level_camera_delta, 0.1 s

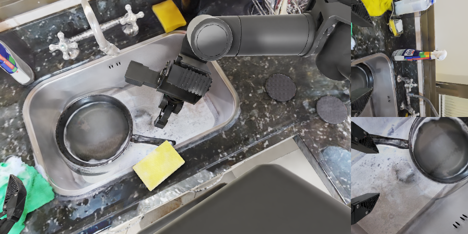R -40 684 275, -27 96 7, 26 1 96, 79. L -380 506 61, -19 29 94, 98 -1 20, 108. Camera 821, 0 94 34, 100 0 0

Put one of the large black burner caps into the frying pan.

R531487512499501496500
